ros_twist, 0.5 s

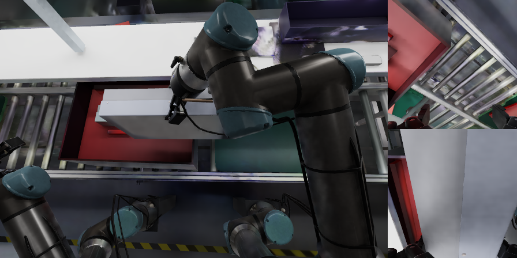R 375 82 545, -1 49 -87, -100 0 2, 86. L 249 629 461, 39 34 -86, -66 75 0, 88. Camera 156 -27 1037, 28 7 -96, 2 -100 -7

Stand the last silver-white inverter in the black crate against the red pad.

right_twist: {linear: {x: -0.014, y: 0.057, z: -0.001}, angular: {x: 0.00, y: 0.00, z: 0.00}}
right_gripper: {position: 0.045}
left_twist: {linear: {x: 0.000, y: 0.000, z: 0.000}, angular: {x: 0.00, y: 0.00, z: 0.00}}
left_gripper: {position: 0.088}
